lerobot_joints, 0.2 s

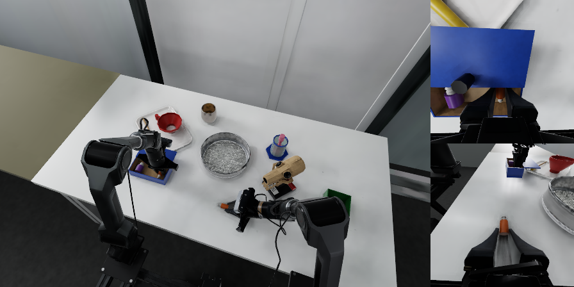R joints 30 121 -44 -73 -50 20, 241 18 16, 2 83 -56, 100 -1 2, 17. L joints 8 106 -53 -3 42 8, 296 328 22, -1 0 -100, 3 -100 0, 17. Camera -109 -50 928, 55 19 -82, 33 -95 -1
{"right_j1.pos": 30.2, "right_j2.pos": 120.9, "right_j3.pos": -43.5, "right_j4.pos": -73.0, "right_j5.pos": -50.3, "right_j6.pos": 19.6, "right_grip.pos": 17, "left_j1.pos": 7.7, "left_j2.pos": 105.8, "left_j3.pos": -52.8, "left_j4.pos": -2.8, "left_j5.pos": 41.7, "left_j6.pos": 8.0, "left_grip.pos": 17}

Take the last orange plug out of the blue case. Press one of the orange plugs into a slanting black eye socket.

{"right_j1.pos": 30.5, "right_j2.pos": 118.6, "right_j3.pos": -43.1, "right_j4.pos": -74.5, "right_j5.pos": -49.7, "right_j6.pos": 22.0, "right_grip.pos": 6, "left_j1.pos": 7.7, "left_j2.pos": 104.4, "left_j3.pos": -53.9, "left_j4.pos": -2.5, "left_j5.pos": 44.4, "left_j6.pos": 7.3, "left_grip.pos": 6}
